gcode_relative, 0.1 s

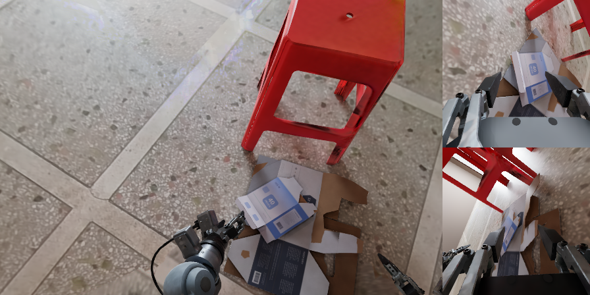R 236 -289 140, 87 35 -35, -5 -64 -77, 53. L 353 114 128, 64 -38 -67, 21 -75 62, 68. Camera 141 197 966, 46 -6 -89, -2 -100 5

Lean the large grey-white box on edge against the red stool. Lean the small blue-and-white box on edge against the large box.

T1 G91 G1 X-1.7 Y4.3 Z-9.2 A2.8 B0.2 C-0.8 S50.1
T2 G91 G1 X-2.8 Y-4.2 Z-4.8 A-2.3 B1.2 C1.2 S59.9
